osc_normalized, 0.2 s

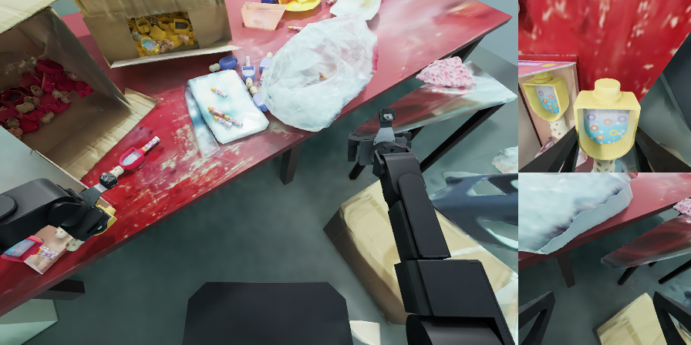R 613 -282 113, 84 -11 -53, -3 -99 16, 99. L 393 427 77, 9 15 -98, -54 -82 -17, 50. Base. Camera 213 23 618, 51 0 -86, 0 -100 -1

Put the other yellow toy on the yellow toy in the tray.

[0.000, 0.000, 0.000, 0.000, 0.000, 0.000, -0.98, 0.004, 0.025, -0.019, -0.042, 0.031, -0.017, 0.14, 0.000, 0.000, 0.000]
